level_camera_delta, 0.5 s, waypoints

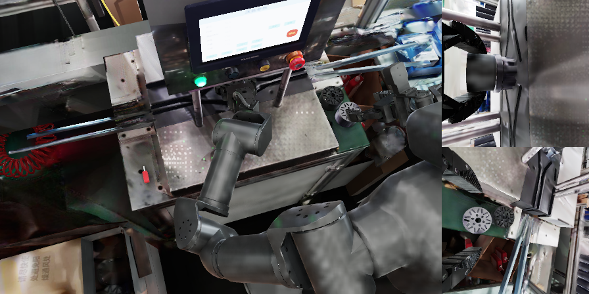R 437 963 538, -32 79 52, 86 1 51, 105. L 34 933 622, -17 50 85, -98 0 -20, 74. Camera 1423, 0 93 38, 100 0 0

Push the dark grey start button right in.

R500500500500500500500 L499498501500500500515
